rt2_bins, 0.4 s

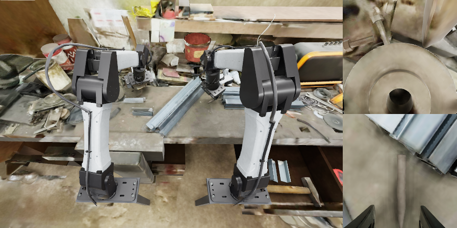R 428 -205 42, 17 -26 -95, -84 -54 0, 42. L 530 195 28, 39 24 -89, 44 -90 -5, 93. Camera -62 3 561, 58 1 -81, 1 -100 0

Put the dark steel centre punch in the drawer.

0 130 125 122 127 127 127 145 107 114 171 127 125 66 79
